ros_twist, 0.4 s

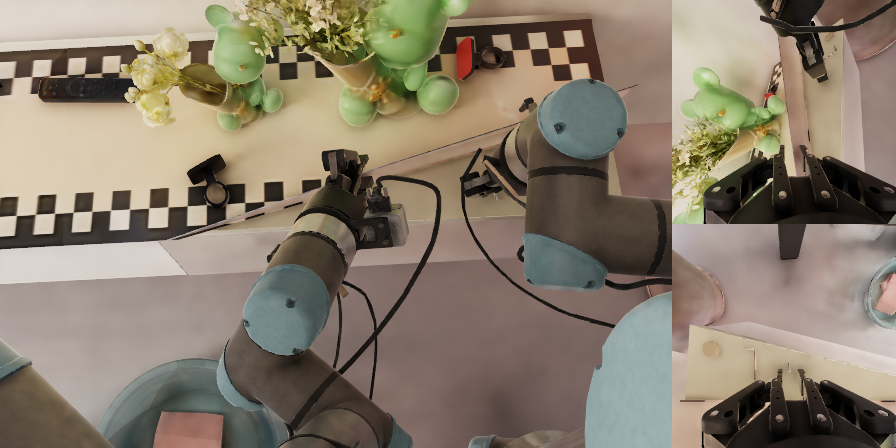R 421 -356 24, 19 -2 -98, 9 100 0, 27. L 491 -184 73, 59 -51 -63, -70 6 -71, 26. Camera 174 -36 890, 30 -11 -95, -38 -92 -2

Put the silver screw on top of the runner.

right_twist: {linear: {x: 0.002, y: 0.000, z: -0.008}, angular: {x: 0.00, y: 0.00, z: 0.00}}
right_gripper: {position: 0.027}
left_twist: {linear: {x: 0.000, y: 0.000, z: 0.000}, angular: {x: 0.00, y: 0.00, z: 0.00}}
left_gripper: {position: 0.026}
